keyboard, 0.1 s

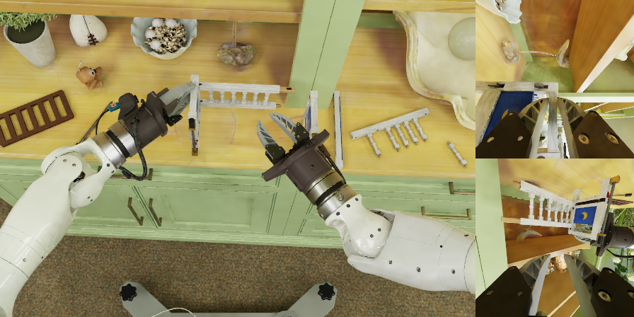R 58 843 443, -59 1 81, -81 6 -58, 21. L -94 862 525, 75 2 66, 1 -100 1, 12. Camera 1048, 0 92 40, 100 0 0

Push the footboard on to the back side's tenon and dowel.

R> d11 r1 k3 j4 x1 L> x12
